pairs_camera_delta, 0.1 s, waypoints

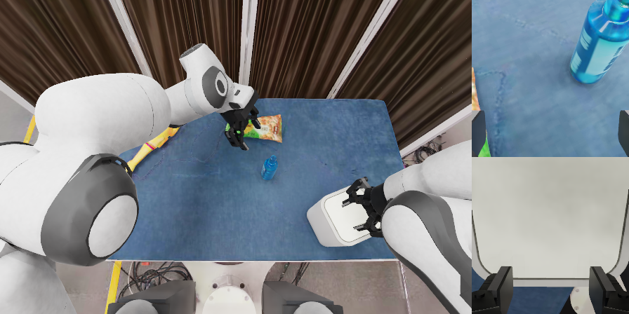R 292 143 624, -21 43 88, 36 87 -34, 50. L 53 -64 824, 49 60 63, -46 80 -40, 85. Camera 854, 1 -38 -93

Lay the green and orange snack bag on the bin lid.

R: position x=+0 y=+0 z=+0 rotation rx=-0.2 ry=-0.1 rz=-0.1 grip=+1 | L: position x=+3 y=-42 z=+27 rotation rx=+7.7 ry=-20.3 rz=-1.9 grip=+1
